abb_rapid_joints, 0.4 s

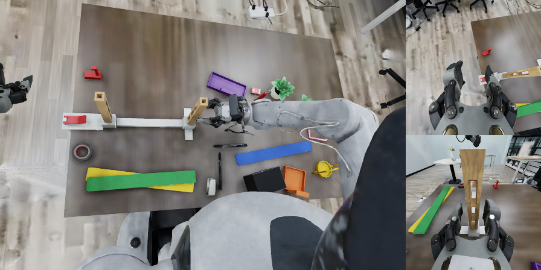R joints -175 82 102 -67 -9 -20 -79, 404 15 148, 1 100 -1, 100 -1 1, 49. L joints -33 20 35 -108 12 -10 -24, 434 490 270, 82 -16 -56, -19 -98 0, 47. Camera 141 208 875, 24 -26 -94, -6 -96 26
T_ROB_R: MoveAbsJ [-175.3,81.9,101.7,-67.4,-8.9,-20.0,-79.0], vmax, fine, tool0;
T_ROB_R: g_MoveTo 49.1;
T_ROB_L: MoveAbsJ [-32.5,20.3,34.9,-108.1,12.0,-10.1,-23.7], vmax, fine, tool0;
T_ROB_L: g_MoveTo 46.6;

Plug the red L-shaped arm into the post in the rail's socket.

T_ROB_R: MoveAbsJ [-174.6,79.6,100.2,-68.1,-10.8,-20.3,-81.4], vmax, fine, tool0;
T_ROB_R: g_MoveTo 49.6;
T_ROB_L: g_MoveTo 46.9;
